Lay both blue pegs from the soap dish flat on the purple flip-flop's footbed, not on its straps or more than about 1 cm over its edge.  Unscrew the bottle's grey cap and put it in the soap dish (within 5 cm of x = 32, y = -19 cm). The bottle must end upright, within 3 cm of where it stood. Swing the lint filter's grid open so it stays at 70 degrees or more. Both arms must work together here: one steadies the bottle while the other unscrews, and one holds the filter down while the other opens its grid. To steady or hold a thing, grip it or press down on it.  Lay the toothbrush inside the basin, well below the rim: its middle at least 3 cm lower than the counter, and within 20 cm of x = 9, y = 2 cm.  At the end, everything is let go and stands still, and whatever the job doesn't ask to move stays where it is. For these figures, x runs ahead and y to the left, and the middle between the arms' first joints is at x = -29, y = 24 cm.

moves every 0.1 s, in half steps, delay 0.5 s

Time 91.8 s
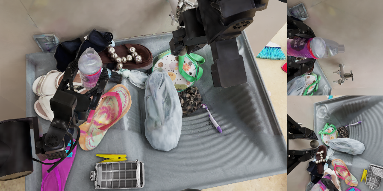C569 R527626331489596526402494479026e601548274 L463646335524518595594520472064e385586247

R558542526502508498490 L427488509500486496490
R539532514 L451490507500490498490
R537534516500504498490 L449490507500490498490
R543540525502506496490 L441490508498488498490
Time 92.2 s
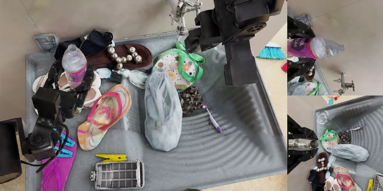C569 R537631336492595529401497484026e606552273 L452645336518519597596519478064e381584240

R552548527502508496490 L429490512498486498490
R535534516 L453490509500490498490
R535536516500506500490 L453494515500490500490
R542542527502506498490 L446496523500488498490
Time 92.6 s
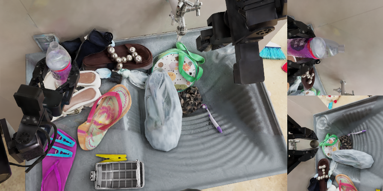C569 R546637341494595532401498488026e609556272 L441644337512519597597517485064e378583235

R552552529502508498490 L436494530500486498490
R533536516 L459494521502492500490
R533536516500504498490 L466498528502492500490
R540544527502504498490 L465504542500490498490
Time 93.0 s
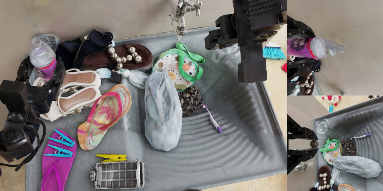C569 R554643346497594534400500492026e610559272 L431643338504521598598516492064e376583230

R548554531500506496490 L463506550500488500490
R533538518 L480502535502494500490
R527538520500502498490 L488506537502496500490
R532548530502502500490 L485514547500492500490
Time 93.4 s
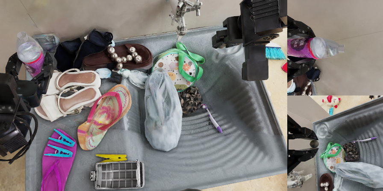C569 R561650352499593537400501495026e611562272 L421643343497521598599515500064e376583230

R542558533500504498490 L484512557500492500490
R529542520 L494508538
R523542523 L496514532502496500490
R524550534 L492524538
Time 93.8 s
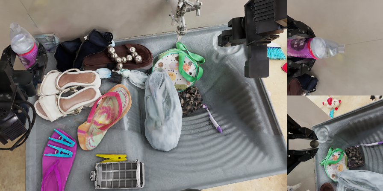C569 R569659359502592539400502498026e609565275 L414646352490521597599515507064e379584236

R532562536498502498490 L491528542500494500490
R523546521 L494518528
R521546523 L503522516
R520550533 L499532510
